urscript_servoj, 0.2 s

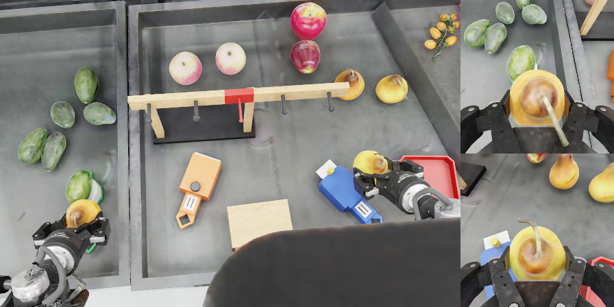R joints 6 -18 62 60 31 -14 -11, 398 -278 92, 63 25 -74, 33 -94 -3, 70. L joints 21 23 -74 -92 -43 22 -10, 284 357 124, 63 0 -78, 4 -100 2, 67. Camera 101 48 1053, 33 0 -94, -1 -100 0
servoj([0.1131, -0.3077, 1.0779, 1.0548, 0.5370, -0.2453, -0.1918]) # right
rq_move(51) # right
servoj([0.3640, 0.4081, -1.2936, -1.6075, -0.7477, 0.3818, -0.1711]) # left
rq_move(58) # left

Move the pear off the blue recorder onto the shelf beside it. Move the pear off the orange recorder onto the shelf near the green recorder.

servoj([0.1139, -0.2765, 1.1036, 1.0385, 0.5555, -0.2520, -0.1466]) # right
rq_move(69) # right
servoj([0.3797, 0.3993, -1.3259, -1.5793, -0.7686, 0.3690, -0.1871]) # left
rq_move(76) # left
